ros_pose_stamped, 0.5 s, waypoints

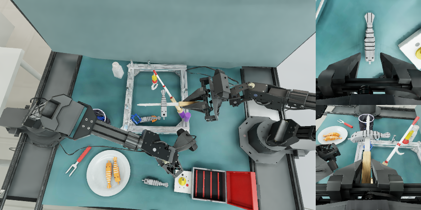R 66 -106 212, -12 91 -40, 99 13 1, 15. L -120 -51 34, -1 0 -100, -73 -68 1, 39. Camera -175 -21 802, 36 2 -93, 7 -100 1
right_pose: {position: {x: 0.0662, y: -0.1060, z: 0.2117}, orientation: {x: -0.550, y: -0.631, z: -0.364, w: 0.410}}
right_gripper: {position: 0.0150}
left_pose: {position: {x: -0.1200, y: -0.0507, z: 0.0337}, orientation: {x: 0.918, y: -0.397, z: -0.003, w: 0.002}}
left_gripper: {position: 0.0392}

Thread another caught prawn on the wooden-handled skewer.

right_pose: {position: {x: 0.0662, y: -0.1060, z: 0.2117}, orientation: {x: -0.549, y: -0.631, z: -0.365, w: 0.409}}
right_gripper: {position: 0.0000}
left_pose: {position: {x: -0.1185, y: -0.0497, z: 0.0180}, orientation: {x: 0.919, y: -0.395, z: -0.006, w: -0.002}}
left_gripper: {position: 0.0363}
